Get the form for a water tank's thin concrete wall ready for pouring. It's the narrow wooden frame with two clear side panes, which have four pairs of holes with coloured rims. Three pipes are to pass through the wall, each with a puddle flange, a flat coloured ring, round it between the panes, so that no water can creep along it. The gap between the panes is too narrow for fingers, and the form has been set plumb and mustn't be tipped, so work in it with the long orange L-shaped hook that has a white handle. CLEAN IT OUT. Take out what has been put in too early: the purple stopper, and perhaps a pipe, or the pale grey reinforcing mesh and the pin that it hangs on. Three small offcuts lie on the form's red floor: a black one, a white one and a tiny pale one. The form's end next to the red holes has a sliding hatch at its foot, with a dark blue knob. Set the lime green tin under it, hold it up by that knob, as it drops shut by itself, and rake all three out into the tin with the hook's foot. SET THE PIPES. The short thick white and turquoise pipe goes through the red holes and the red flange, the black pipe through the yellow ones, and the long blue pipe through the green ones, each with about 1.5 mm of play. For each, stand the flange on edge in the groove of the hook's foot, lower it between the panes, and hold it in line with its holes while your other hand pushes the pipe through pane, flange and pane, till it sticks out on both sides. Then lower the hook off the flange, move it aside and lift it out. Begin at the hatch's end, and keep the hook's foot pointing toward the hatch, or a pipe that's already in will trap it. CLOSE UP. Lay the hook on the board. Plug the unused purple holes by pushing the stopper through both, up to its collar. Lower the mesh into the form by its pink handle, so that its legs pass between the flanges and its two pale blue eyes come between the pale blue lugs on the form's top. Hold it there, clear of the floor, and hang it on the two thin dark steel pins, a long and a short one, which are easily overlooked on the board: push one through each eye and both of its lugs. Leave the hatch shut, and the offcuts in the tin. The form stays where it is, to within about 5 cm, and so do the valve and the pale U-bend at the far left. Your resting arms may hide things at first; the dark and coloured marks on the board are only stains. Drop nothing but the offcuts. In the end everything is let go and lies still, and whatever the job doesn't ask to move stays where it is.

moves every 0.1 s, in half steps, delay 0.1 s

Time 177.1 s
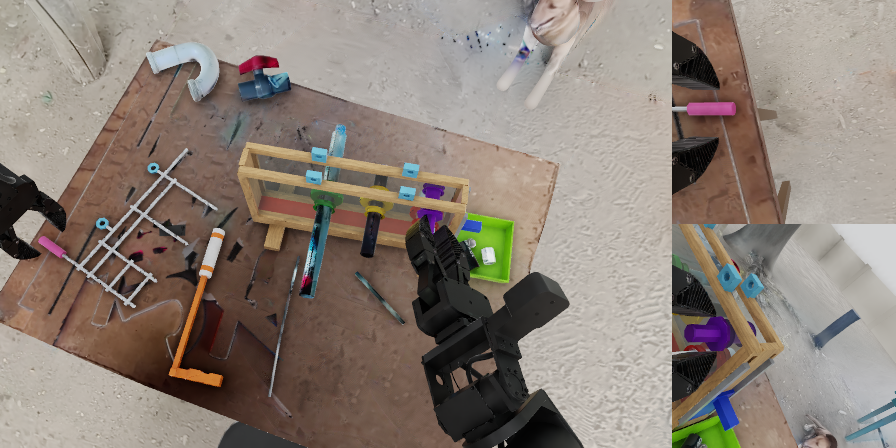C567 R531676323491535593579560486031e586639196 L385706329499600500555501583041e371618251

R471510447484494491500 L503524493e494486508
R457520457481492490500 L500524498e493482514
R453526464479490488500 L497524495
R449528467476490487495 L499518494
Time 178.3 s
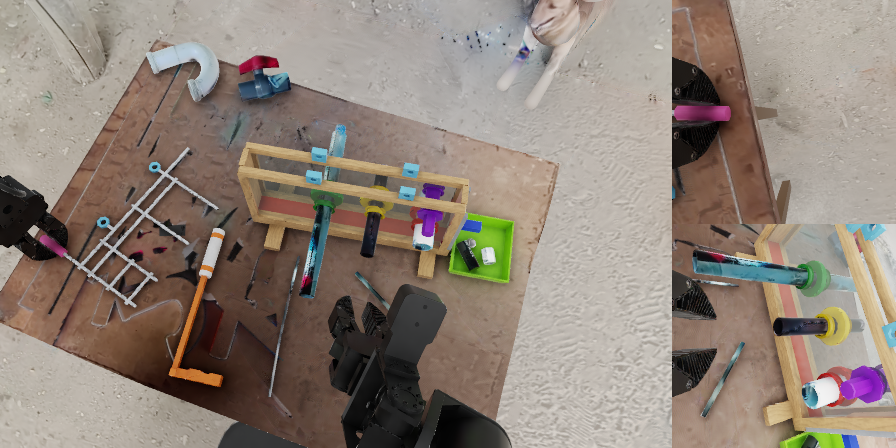C567 R504693300492573568592531477025e579643205 L386712329499600500555500584013e370615253

R445520484486492493500 L500442500
R462516488488494494500 L500438508
R456516488488494493500 L502454508e484466500
R449522485486494491500 L503466503e484466502
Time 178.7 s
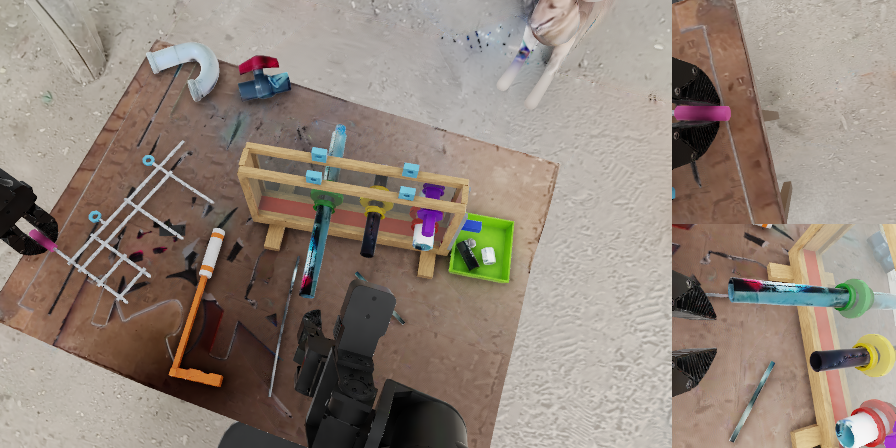C567 R495698297493580560595524478025e571646211 L385704328499600499555501584013e368612251

R460512489491496496500 L501478504
R470512493491496496500 L501492504
R467516491488496493500 L503498503
R461512491490494494500 L503496503e494478510
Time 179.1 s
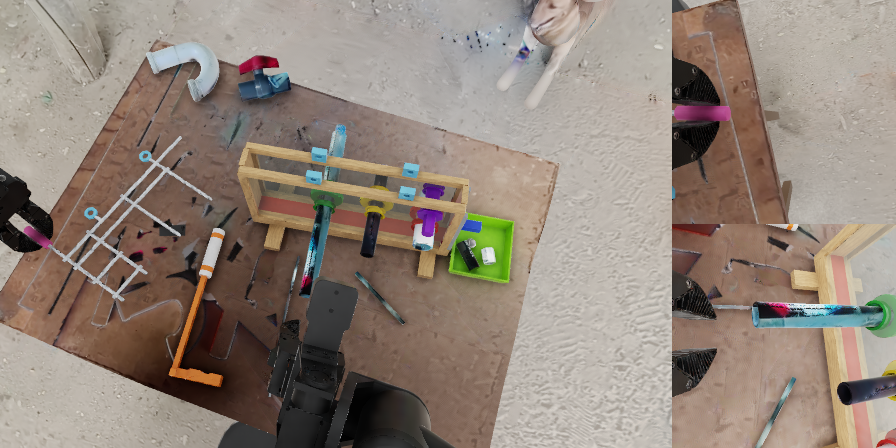C567 R487701294495585552596518479025e564648215 L385701328499600499555501584013e366609251

R476506495495496497500 L503496505e492474510
R485506495495498497500 L501496504
R483508496495498497500
R480506494495498497500
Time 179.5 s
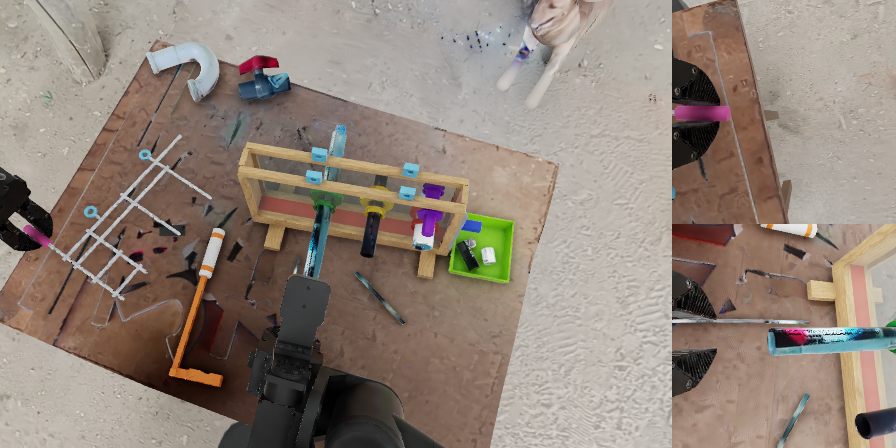C567 R482703292496588548597515480025e558648218 L385700328499600499555501584013e365607252

R485506495495498497500
R487504497
R491504498498498499500 Le496482507
R491504498 Le496480507
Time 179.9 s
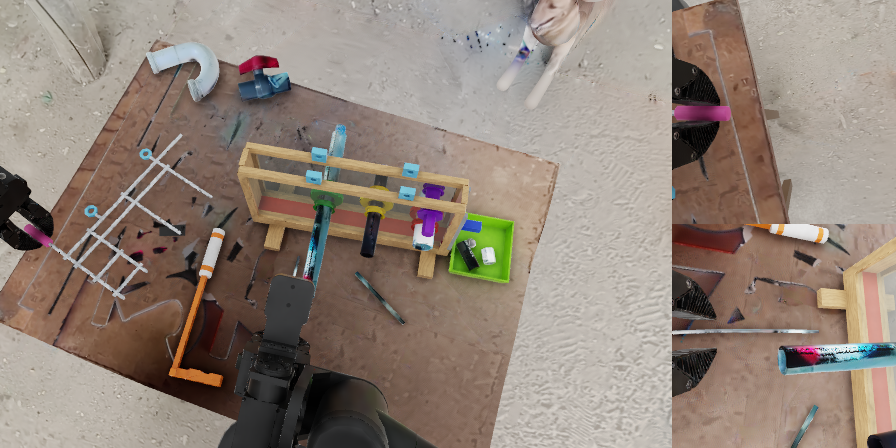C567 R479704291497589546597513481025e555648220 L386700328499600500555501584013e365606253

R489502498497498497500e496492519
R491502498e497492521
R495500503
hold
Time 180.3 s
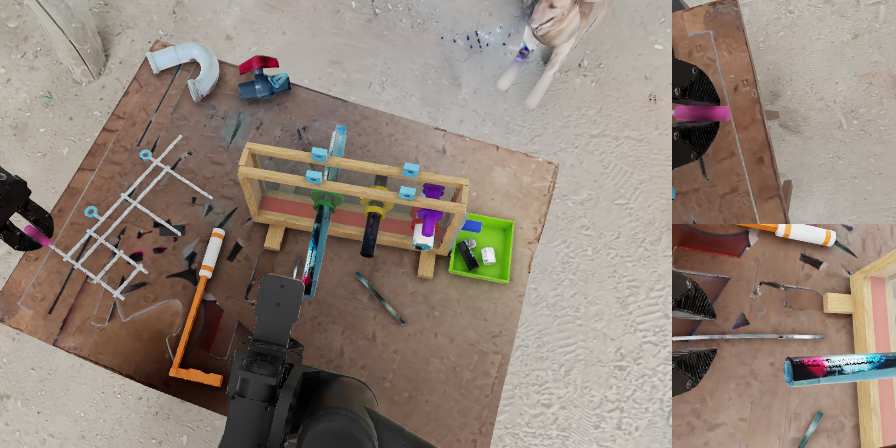C567 R477705290498590544598511481025e554648222 L386700328499600499555501584013e365604253

hold
hold
hold
hold
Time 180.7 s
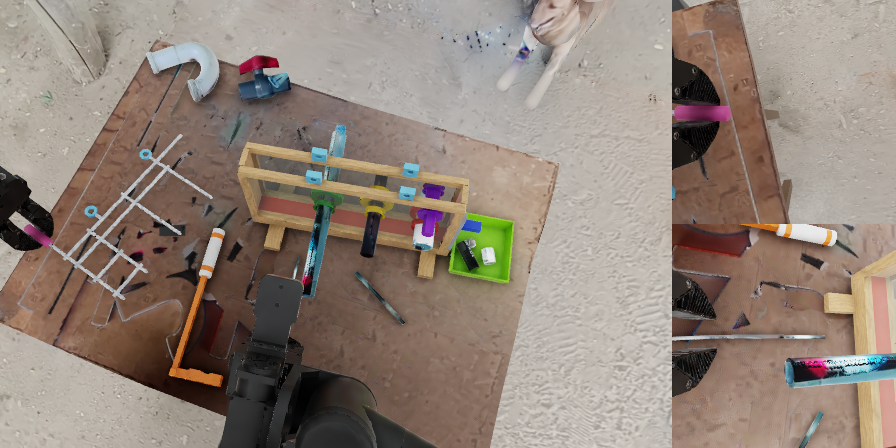C567 R477705290498590544598511481025e554648222 L386700328499600500555501584013e365604254

hold
hold
R500504500498500500489
R501510498498500500489
R502512500500500500492
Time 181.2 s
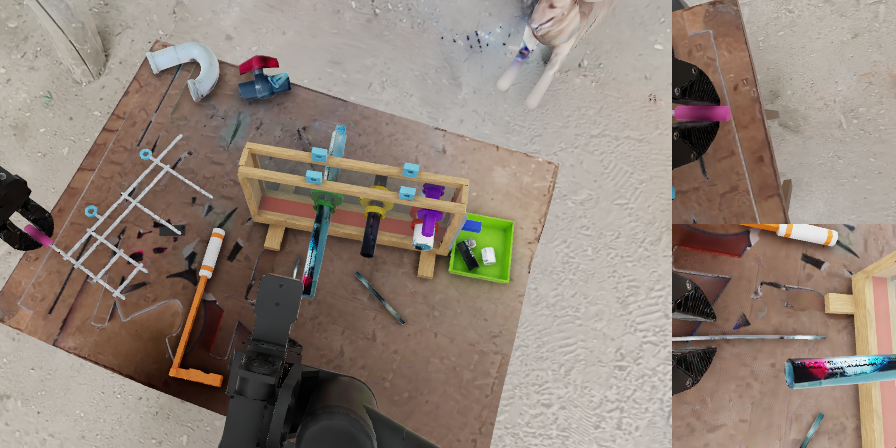C567 R477706290498590544598511481020e554648223 L386700328499600500555501584013e365604254

R504508499
R503512495
R503514495e508496506
R503516495e508494508
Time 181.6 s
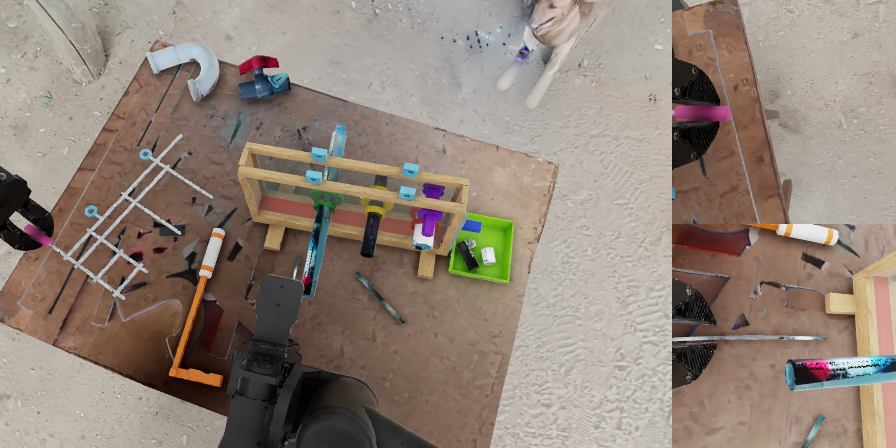C567 R477707290498590544598512481015e554648223 L386700328499600500555501584013e365604254

R506510501
R506512501
R506514499
R506514499
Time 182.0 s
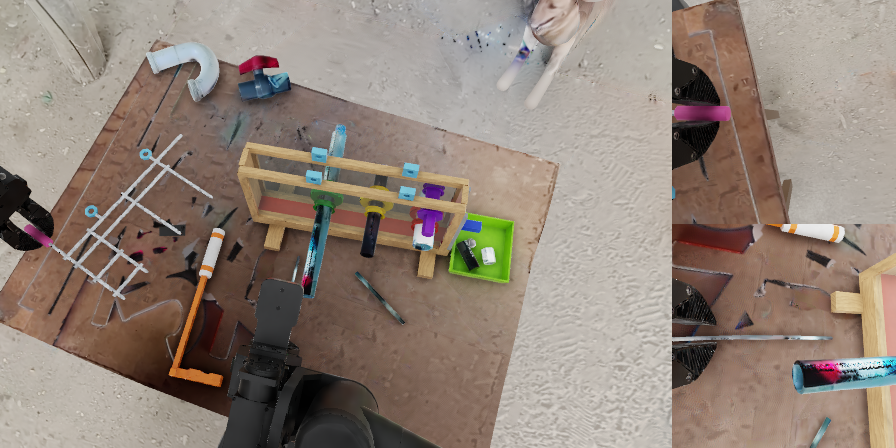C567 R477709290498590544598512481015e555647223 L386700328499600500555501584013e365604254

R504510499
R503512497
R501514498
R501516496
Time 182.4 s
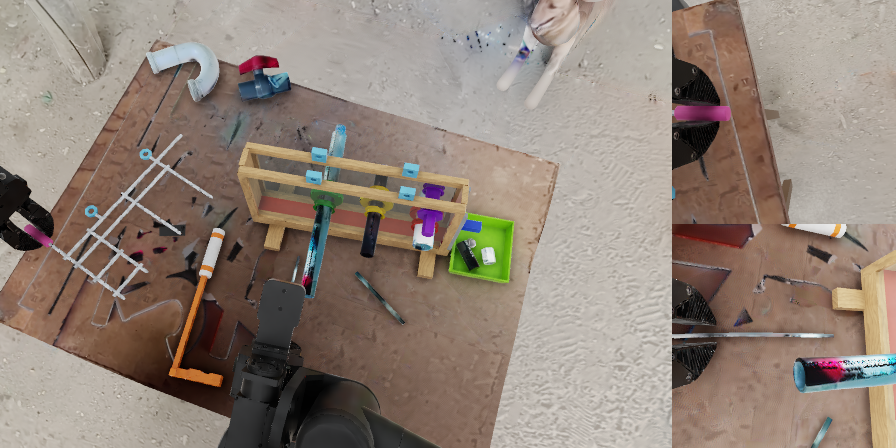C567 R477711291498590544598511481015e555647224 L386700328499600500555501584013e365604254

R501512496e504496507
R500500500500500500500
R500500500
hold
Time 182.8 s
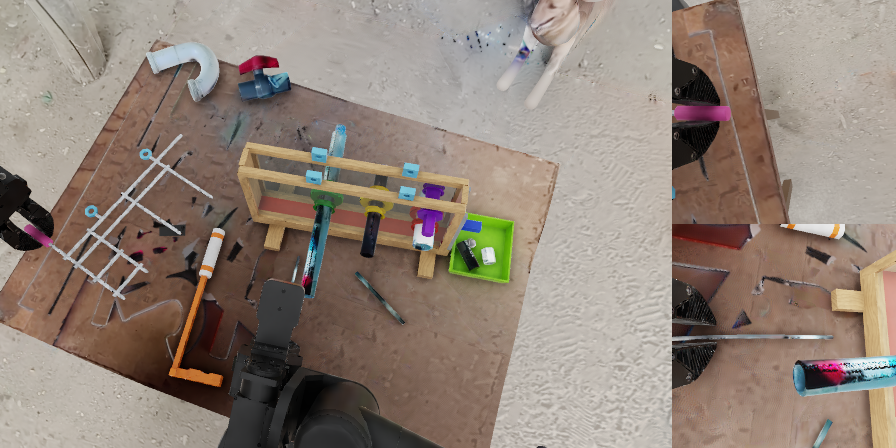C567 R477711291498589545597512481015e555646225 L386700328499600500555501584013e365604254

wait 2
R504502499
R508504498
R508502498500502500484
R506502499500502500484
R504502499500500500490
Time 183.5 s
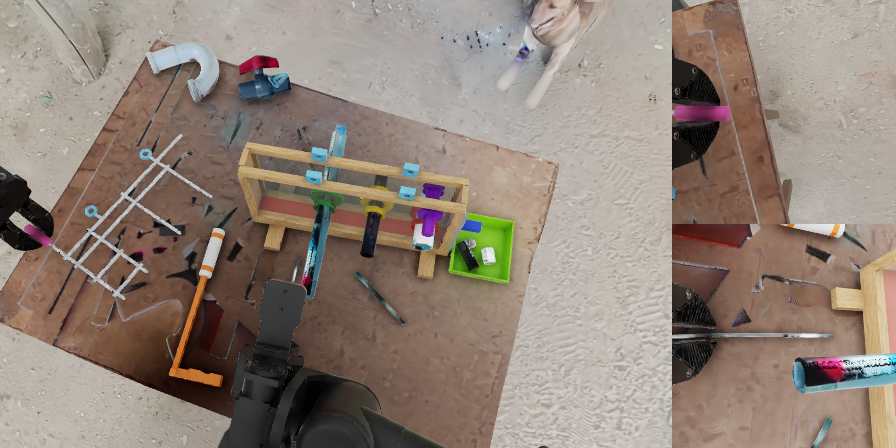C567 R477711291498589545597512481007e556646224 L386700328499600500555501584013e365604254

hold
hold
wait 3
R500482498
R500462498
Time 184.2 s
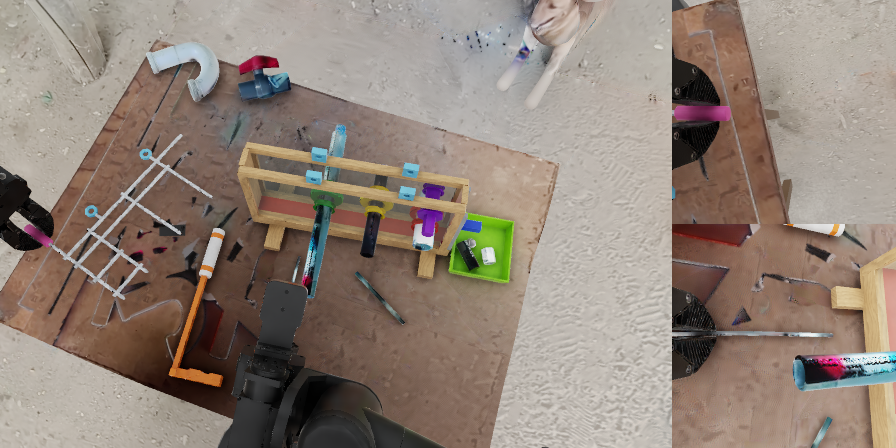C567 R478711291498590545597512481004e556646224 L386700328499600500555501584013e365604254

R497466503
R497482507
R501494504
R499494504
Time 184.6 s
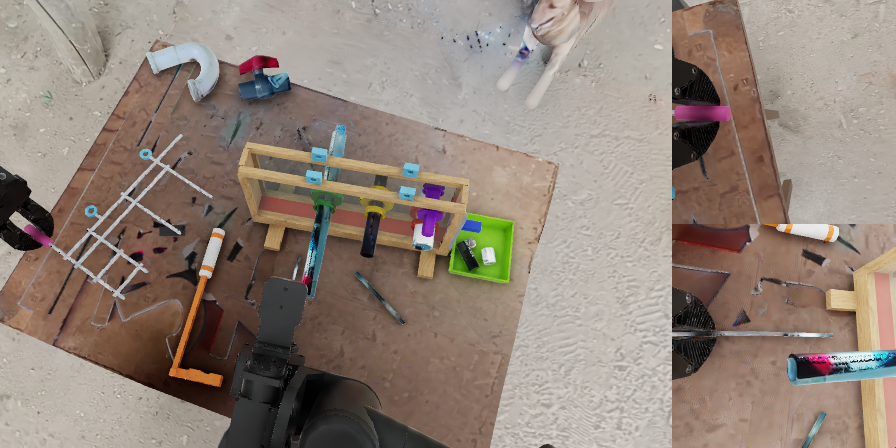C567 R478707291498590544597512481004e557646225 L386700328499600500555501584013e365604253

R499496504
R499496504
R499496502
R499496502
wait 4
R500462500503500512496 L523458501513508505490
R502424501505500523496 L544414504527516512490
R512410506508500533496 L559390505533520511490
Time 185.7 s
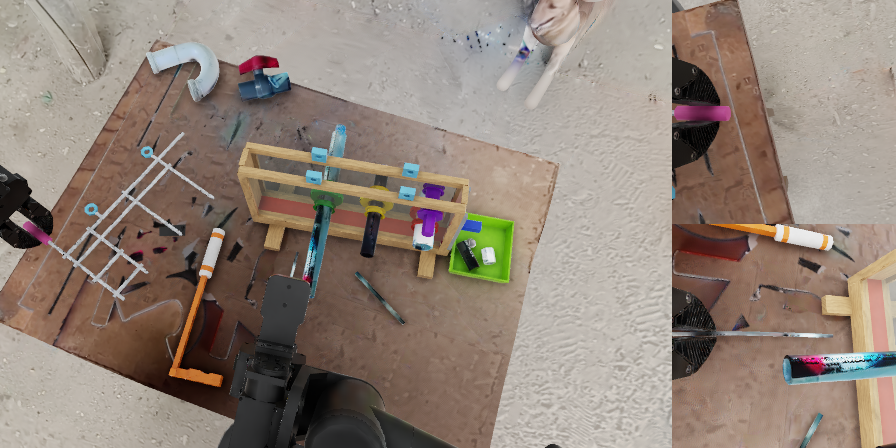C567 R477702290493589545597517482004e559645224 L388695329496600505558498582013e364605250

R514418507509500537496 L557388505533520511490
R516440507508502533496 L548406503529518510490e492490457
R513460501506502527496 L540424503525514509490e491482471
R510470498503500524496 L531434501521512510490
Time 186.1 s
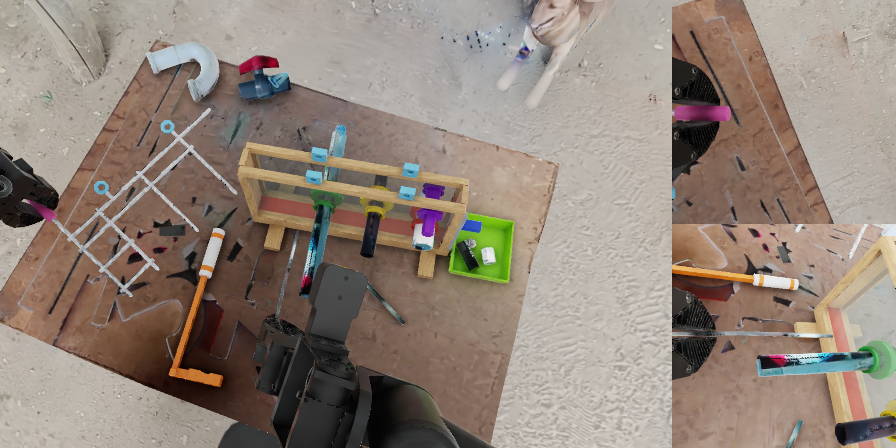C567 R479687292472582550590541484004e571643218 L398675330491596528568486572013e363606238

R508482498502500516496 L522454499513508505490
R510482500504500516496 L523452501513508505490
R506480499505500519496 L525444502518510508490e493480489
R512478499503502522496 L536432504522514507490e491476490
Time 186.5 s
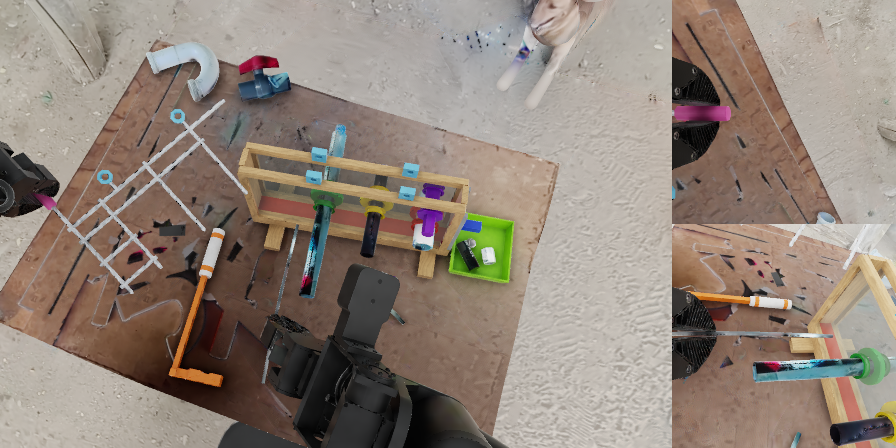C567 R479681292460576552583554486004e577641213 L403664330488591539574482565013e362604235

R508486498502500516496 L523454501514510507490
R510488500504500516496 L521454501514508507490
R508482498505500521496 L527442502518510508490
R512482499503500522496 L535432502520512508490
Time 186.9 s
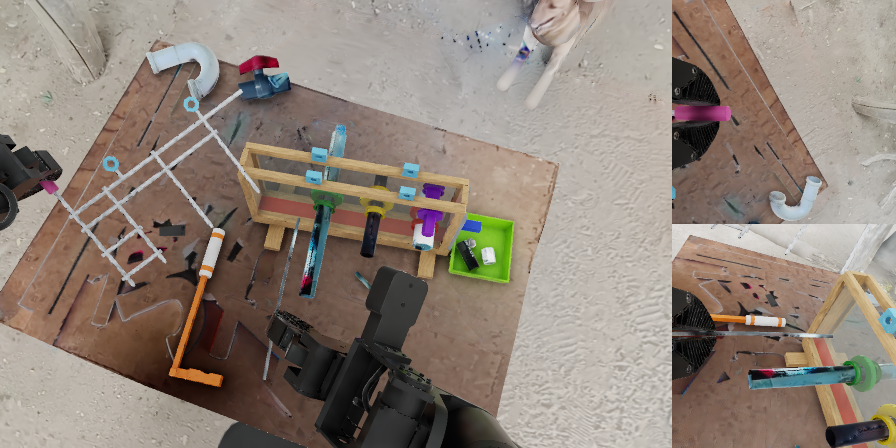C567 R480677292450567554575565488004e582640208 L409653331487585551579478557013e361601234

R510490498501500514496 L523452503513508505490e494478499
R510488500504502518496 L526454506516510507490e493476504
R506480499504500526496 L534448504521512510490
R512484499503500524496 L540446503520512508490
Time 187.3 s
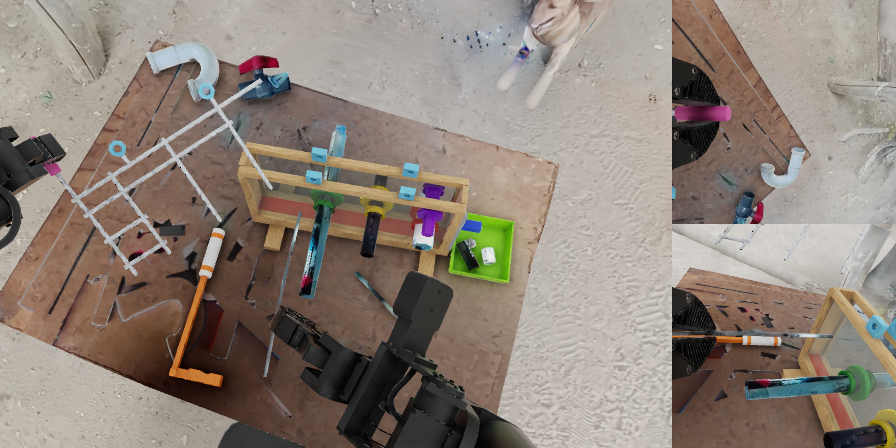C567 R481673293440557556564576491004e587637203 L415643332487578562584476548013e361599234

R515482505503500524496 L545450506522514507490
R515484505504500526496 L550448511527516510490
R516492507502502518496 L541466507518512508490e497482523
R515500521500502510496 L547474508518512508490e498480535
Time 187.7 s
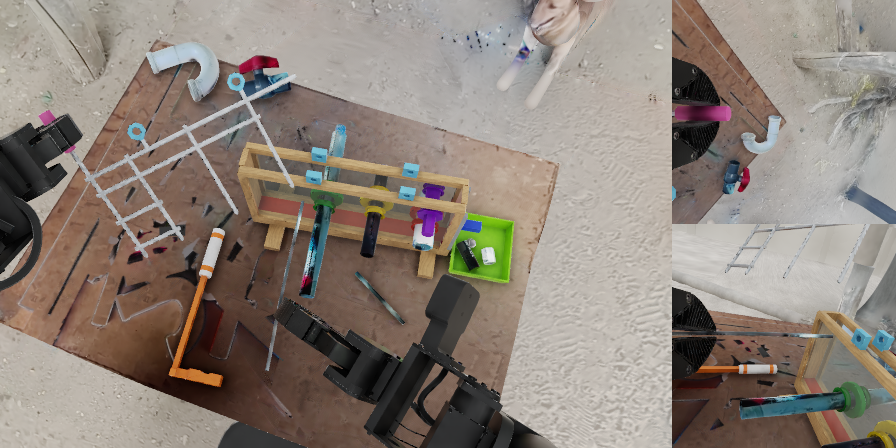C567 R483667294431543558549587494004e590635199 L424633333489566575590475535013e361598237

R513498540500500508496 L556470512525514511490
R512500534 L542484503514512507490
R508500517 L544490504514512507490
L555482514523514509490
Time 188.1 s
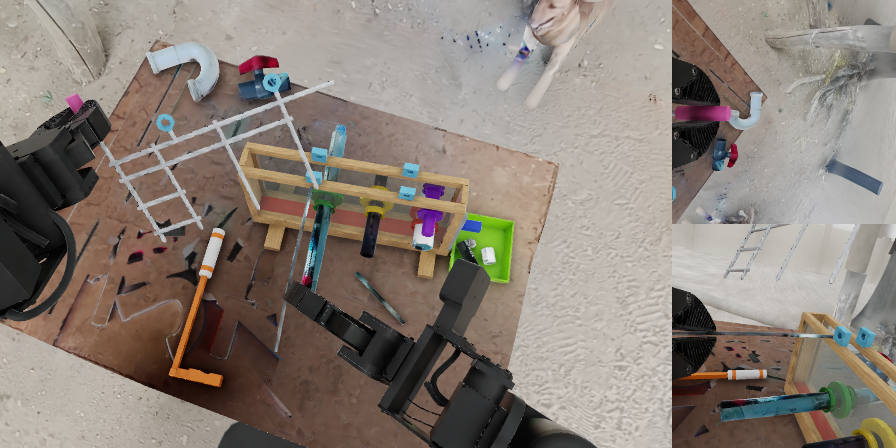C567 R485667299429540558545589494004e591634200 L432627335492554584594476524013e361594246

L573488514525518511490
L571494514525518511490
L569496515525518513490
L567496515525516513490
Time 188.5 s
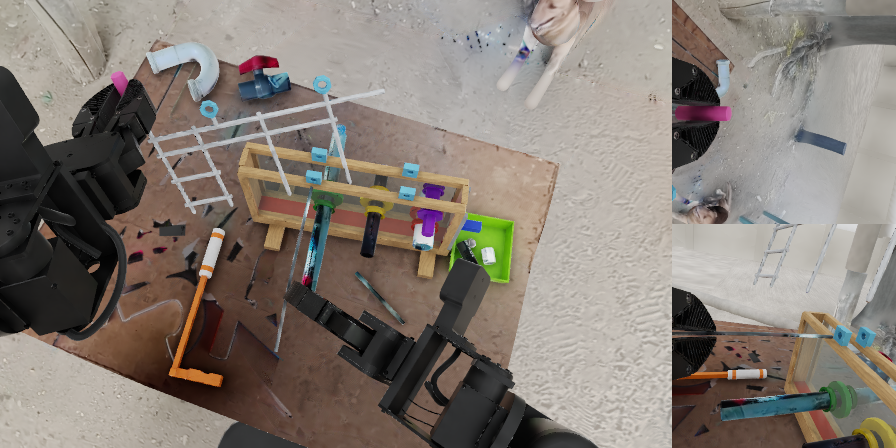C567 R485667299429540558545589494004e591634200 L446623339500536593597479509013e365589262

L569494515525518513490
L570494517525518513490
L563494516524514513490
L555496514521512512490
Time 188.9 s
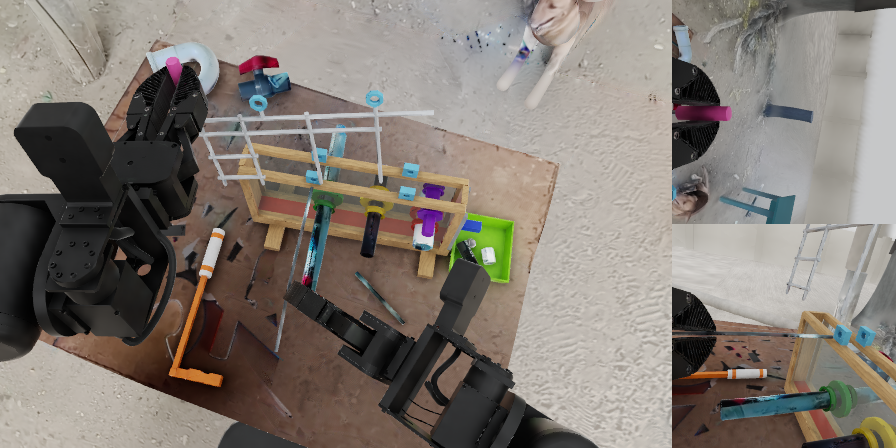C567 R485667299429540558545589494004e591634200 L460620342509518598599487493013e375583281

L540496511516510507490
L520498508509504504490
L518496506509504504490
L522494505509504504490
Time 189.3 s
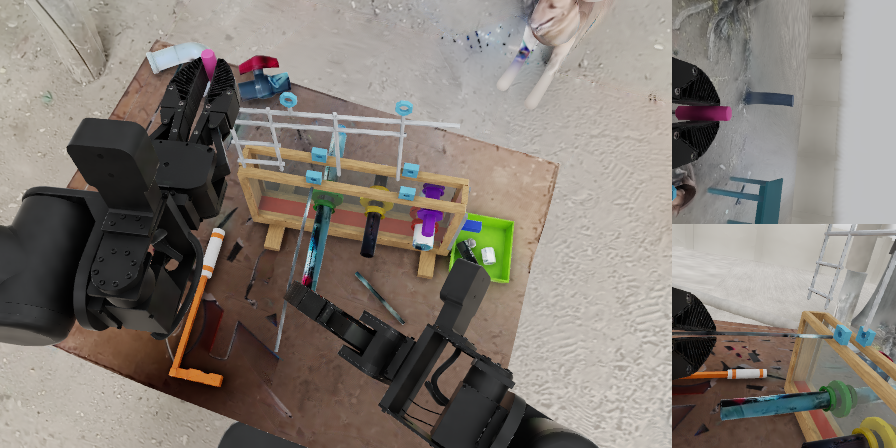C567 R485667299429540558545589494004e591634200 L467619344514509599599493486013e379587286

L520496508509504504490
L516494507509504502490
L512496506507504503490
L511496504505504503490
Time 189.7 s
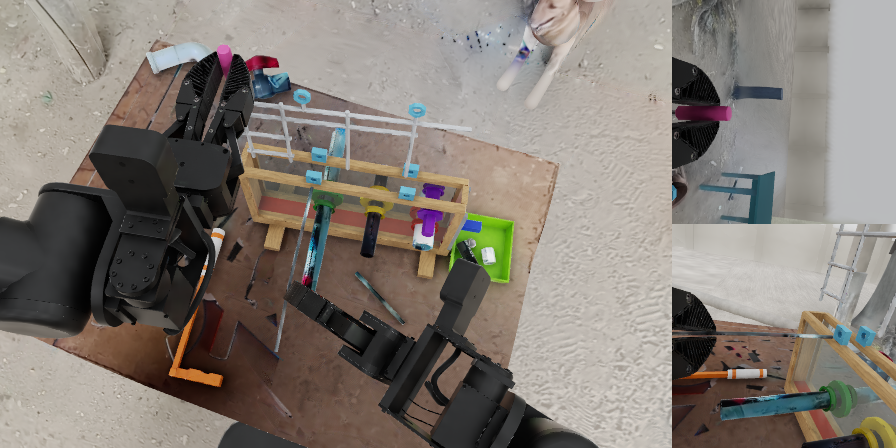C567 R485667299429540558545589494004e591634200 L471618345517504598598496483013e382588289

L509496504505502503490
L509496504506502501490
L509496504506502501490
L507498503
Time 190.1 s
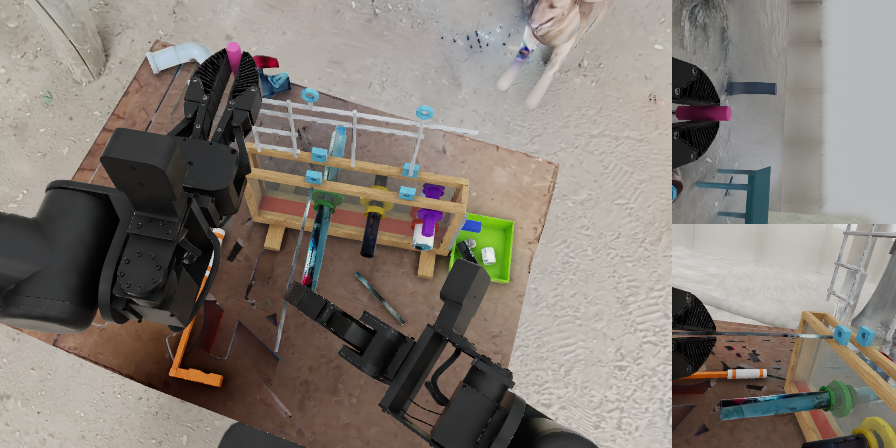C567 R485667299429540558545589494004e591634200 L474618346520501598598498481013e383589290

L502496501e497512495
L500498502e494512491
hold
hold
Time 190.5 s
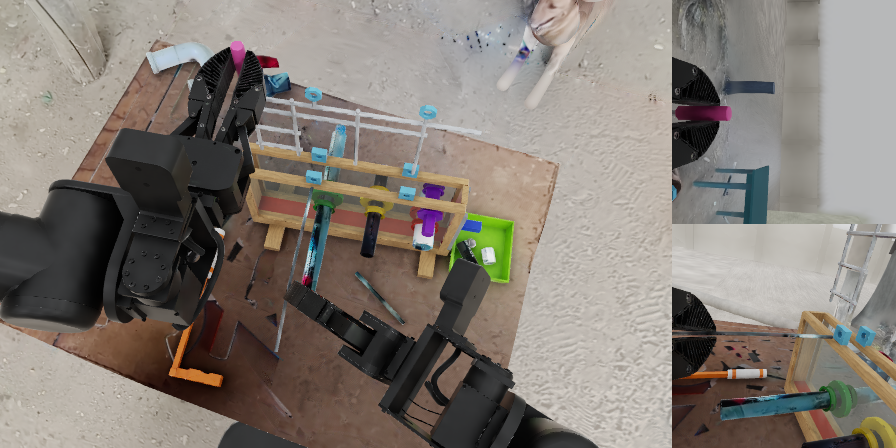C567 R485667299429540558545589494004e591634200 L474618346520501598598498480013e383590289

hold
hold
hold
hold
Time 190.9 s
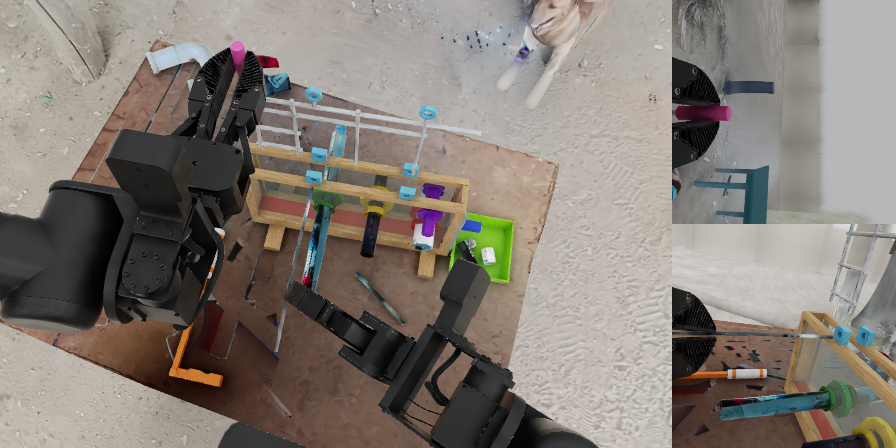C567 R485667299429540558545589494004e591634200 L474618346520500598598498480013e383590289

hold
hold
L499520502
L500540502499502502490
L500562500
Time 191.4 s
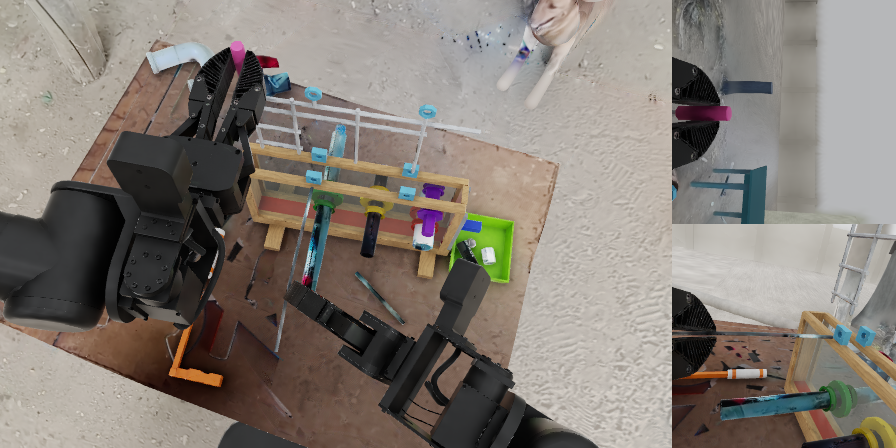C567 R485667299429540558545589494004e591634200 L474620346520500598598498480013e383591290

L500566500
L500572500
L500572498e514544499
L500572498e511548493
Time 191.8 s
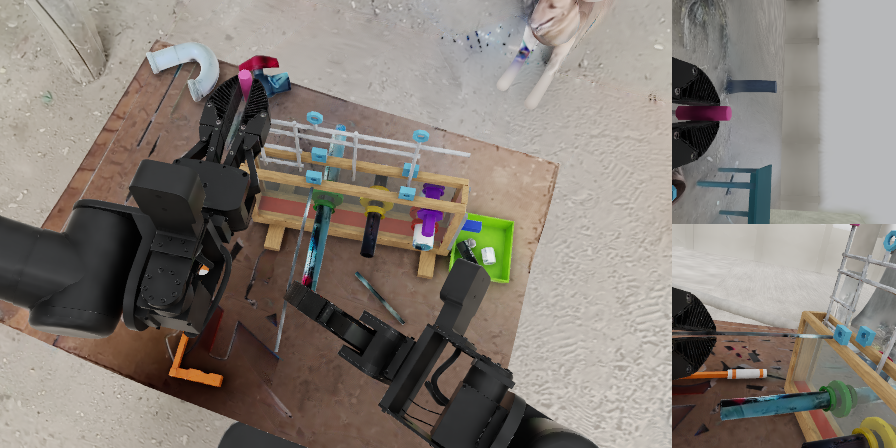C567 R485667299429540558545589494004e591634200 L474632346521500598598499479013e387596291

L498572499
L501568498
L501562498
L500544498e503534487
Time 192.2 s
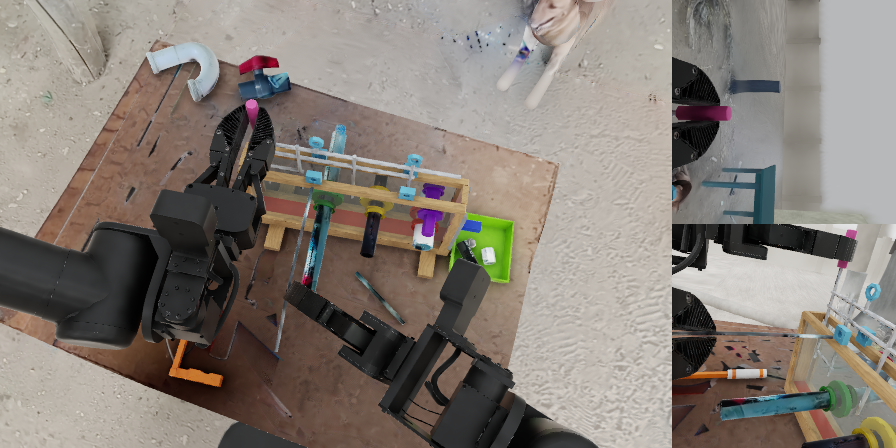C567 R485667299429540558545589494004e591634200 L474645346521500598598499479013e390604291

L500536498e498532482
L498532500
L500530500
L502522500
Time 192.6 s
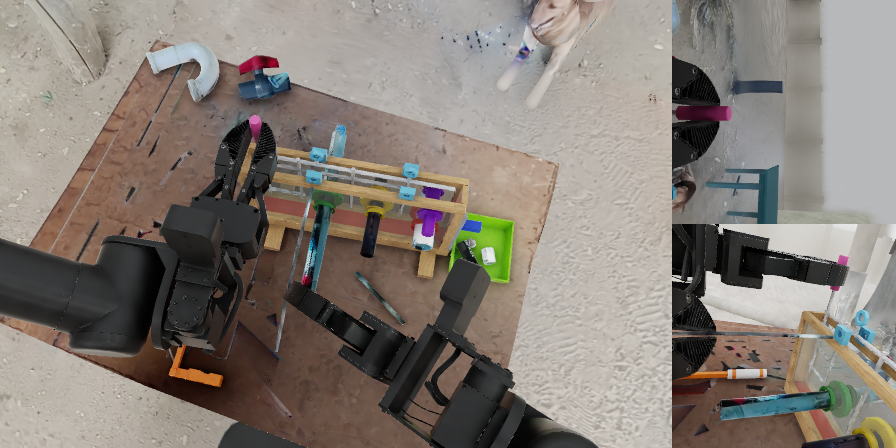C567 R485667299429540558545589494004e591634200 L474652346520501598598499480013e391610289

L501512498e494518483
L501510498e491520479
L498514499
L500514500
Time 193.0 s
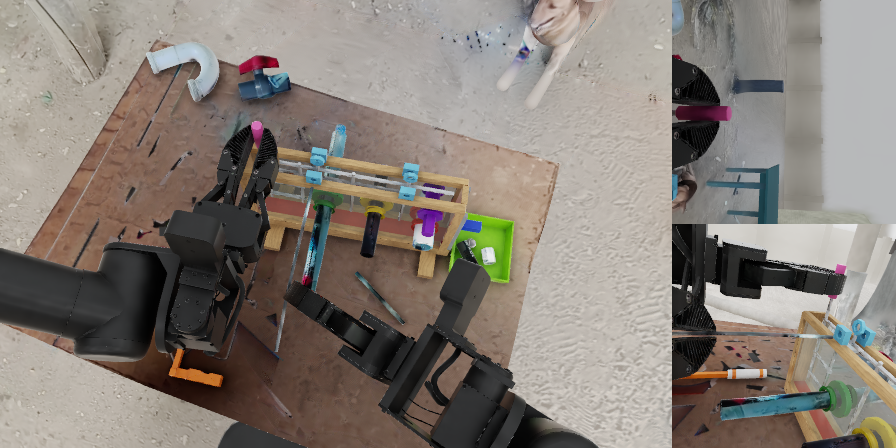C567 R485667299429540558545589494004e591634200 L474655346521501598598499479013e391613287

L502512500
L502510500e494516485
L502510500e494518481
L498510499
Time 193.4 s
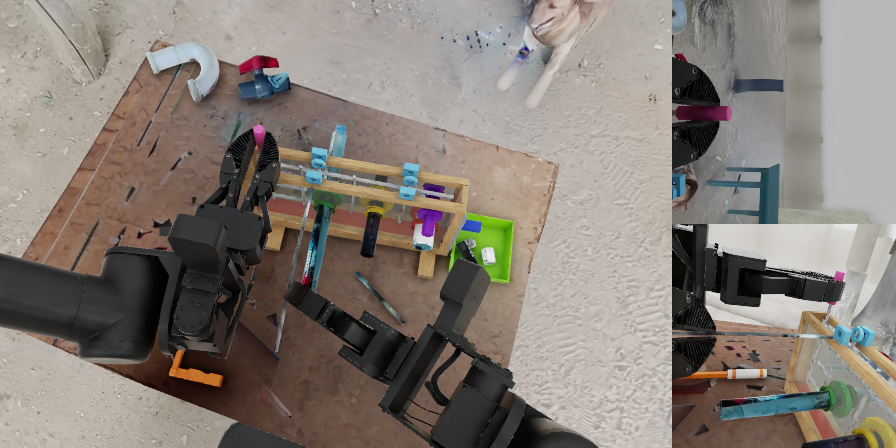C567 R485667299429540558545589494004e591634200 L475657346521501598598499479013e391615286

L500504500
hold
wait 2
R502498501502498500496 L501500498
R506496501504496499496 L500498498
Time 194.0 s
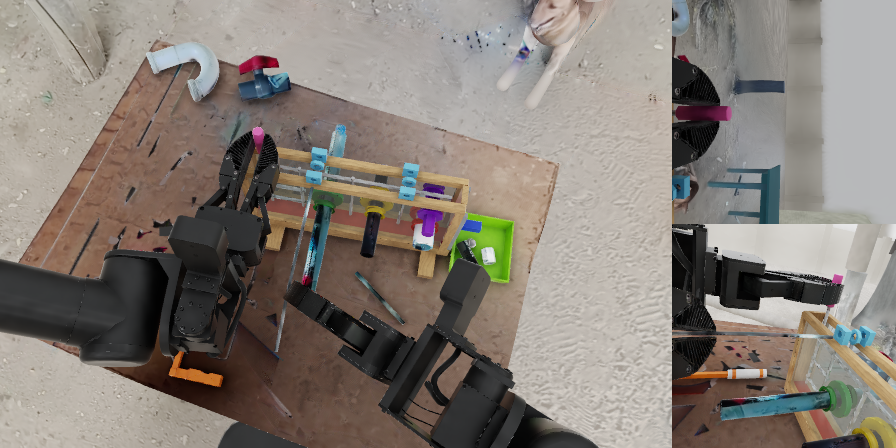C567 R485667299429540558545589494004e591634201 L474658346520501598598499480013e390616285

R510498506
R509502510
R507502513 Le490510484
R503498512 Le489512480
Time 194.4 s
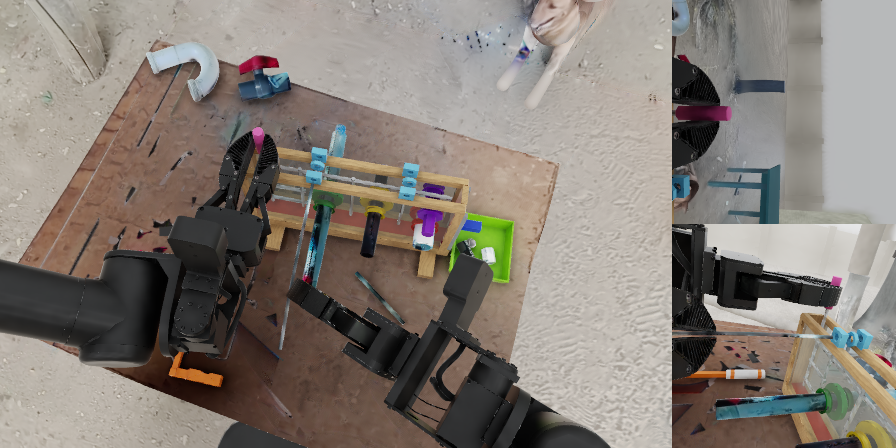C567 R486667300428540557546589496004e591634201 L474657346521501598598499479013e390616284

R503498512
R502498510
R503500512
R503498512
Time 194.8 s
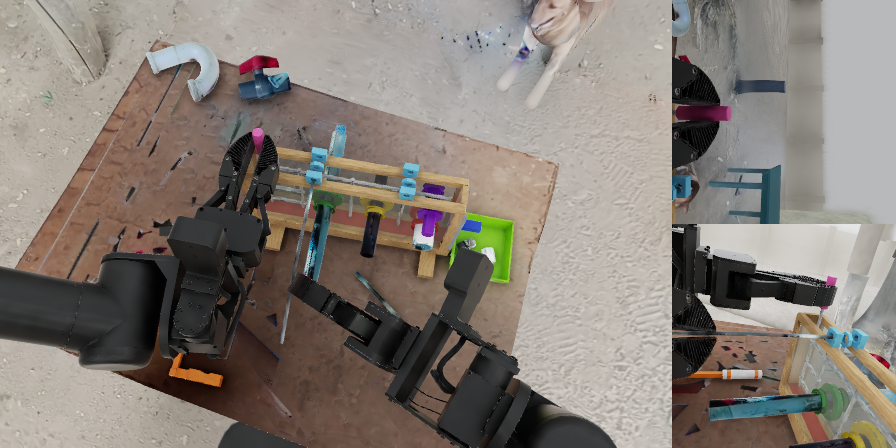C567 R486667302428540557546589496004e591634203 L474658346520501598598499480013e389618282

R503498512 Le492512481
R502498510 Le492512481
R503498512 L496502501
R503498512
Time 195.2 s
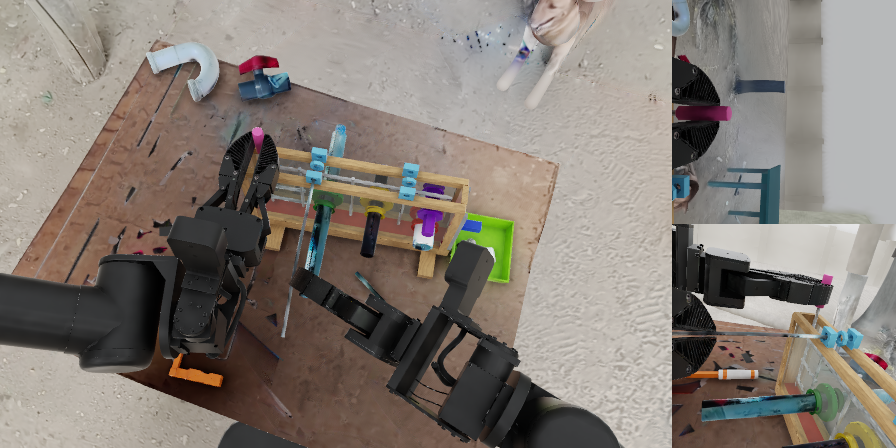C567 R487667303428540557546589496004e591634204 L474658346521501598598499480013e388619280

R503498514
R503498512
R503498512 Le494512483
R503498512 Le494512481
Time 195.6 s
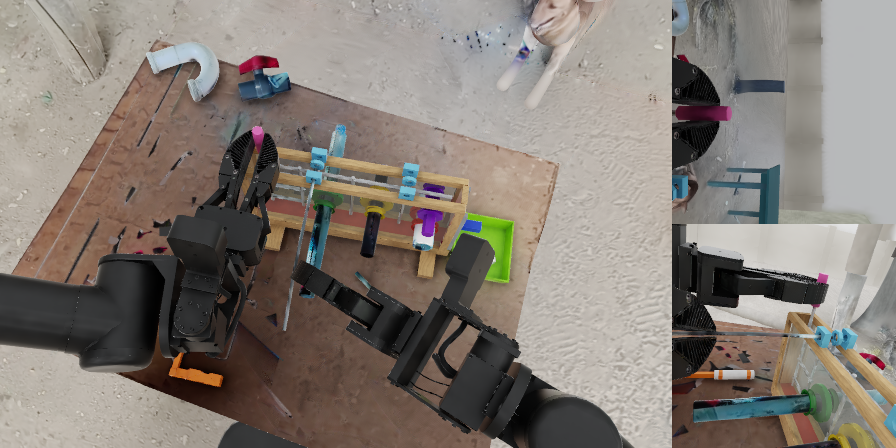C567 R487666306428540557546589496004e590634205 L474657346521501598598499479013e388619280

R503498512
R503498512
R503498512
R502498510
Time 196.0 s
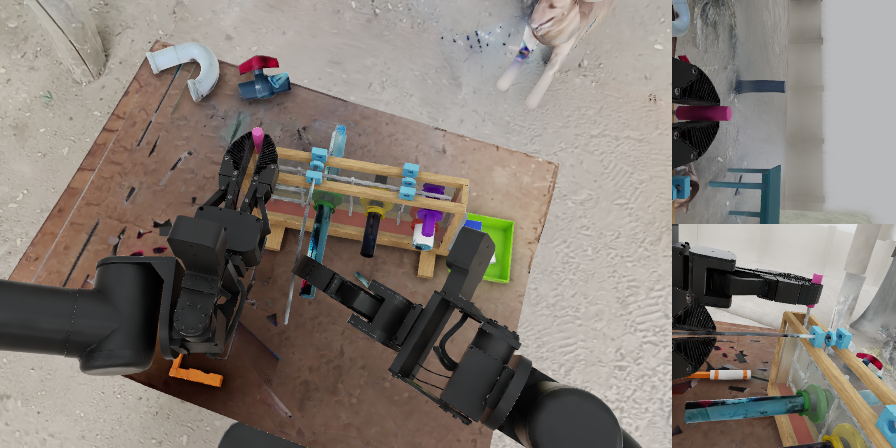C567 R487666307428540557546589496004e590634207 L474658346520501598598499480013e387620278

R505498511
R503498512 Le494510485
R503498514 Le494510485
R503498512
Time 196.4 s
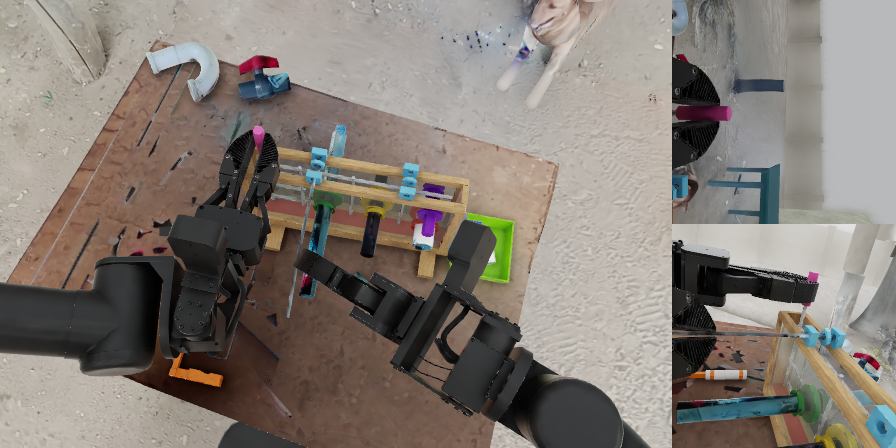C567 R488666309428540557546589496004e590634208 L474657346521501598598499479013e387621277

R502500510
R503498512
R503498512498502500496
R503498512
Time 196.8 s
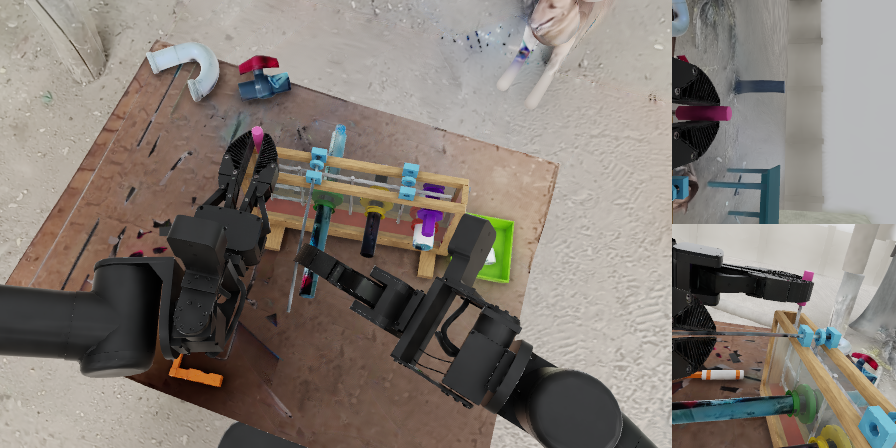C567 R488666311428540557546589496004e589634210 L474657346520501598598499480013e386621276

R503498512 Le496510484
R505498511 Le496510484
R505500511
R503500512
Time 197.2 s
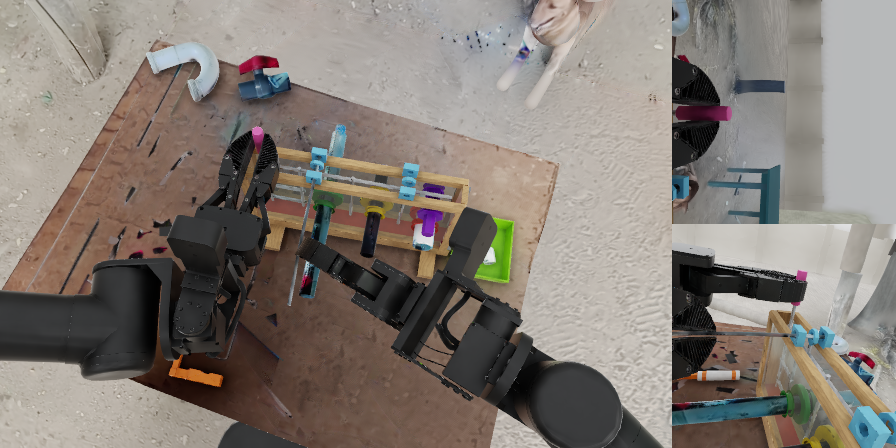C567 R488666313428540557545589495004e589634211 L474658346521501598598499479013e386623275

R503500514
R503498514
R505498511
R504498509
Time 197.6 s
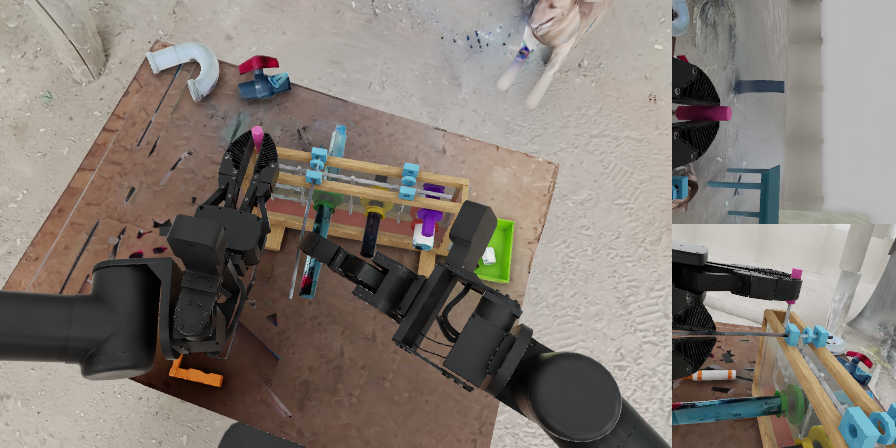C567 R489666315428540557545589495004e588634212 L474657346520501598598499480013e386623274

R503498512 Le497510486
R503498512 Le496510484
R503498514
R502498510
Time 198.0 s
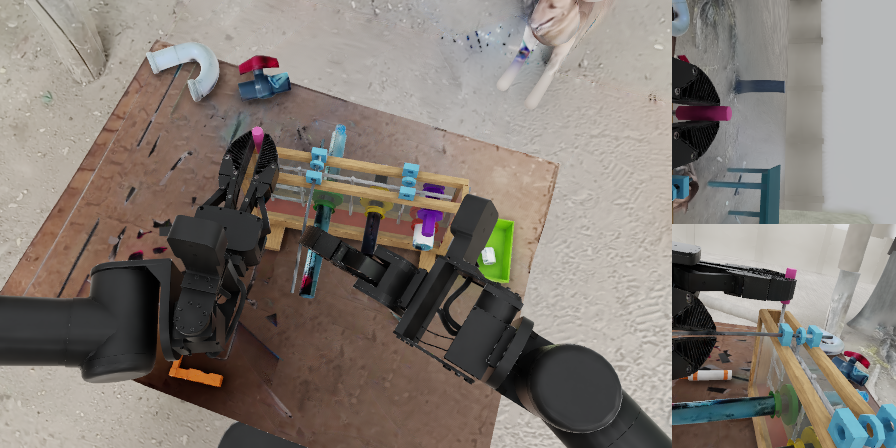C567 R489666317428540557546589495004e588633214 L474658346521501598598499479013e385624273

R503498512
R503498512
R503498512
R503498512498502500496
